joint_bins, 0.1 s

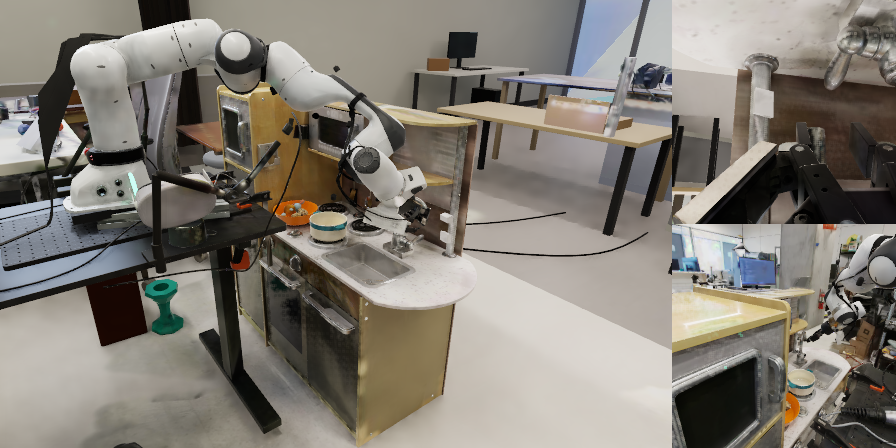R joints -17 76 -28 -67 106 132 -117, 712 -393 205, 70 19 -69, -27 96 -1, 34. Camera -154 -1280 718, 50 77 -40, 84 -55 0

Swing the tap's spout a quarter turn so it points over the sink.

128 130 128 131 128 129 130 100
